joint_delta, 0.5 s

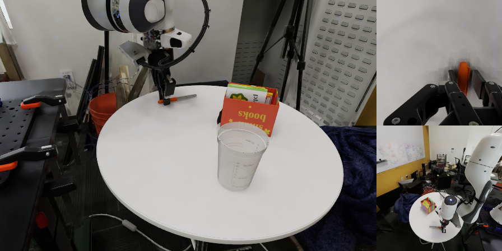R joints 6 37 7 -132 -31 171 32, 487 154 13, 7 1 -100, -15 99 0, 28. Camera 326 -488 352, 30 78 -55, 94 -33 4

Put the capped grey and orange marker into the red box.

R501500499500500501500472
